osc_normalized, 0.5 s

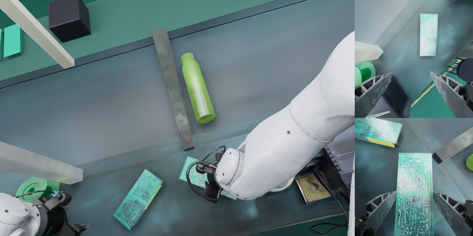R 268 -38 60, 19 28 -94, 83 -55 1, 72. L 231 344 162, 6 -6 -100, -73 -68 0, 82. Camera 141 -47 857, 39 8 -92, -21 -96 -17

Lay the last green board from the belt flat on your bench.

[-0.015, 0.011, -0.134, 0.000, 0.000, 0.000, 0.26, 0.000, 0.000, 0.000, 0.000, 0.000, 0.000, -1.00]
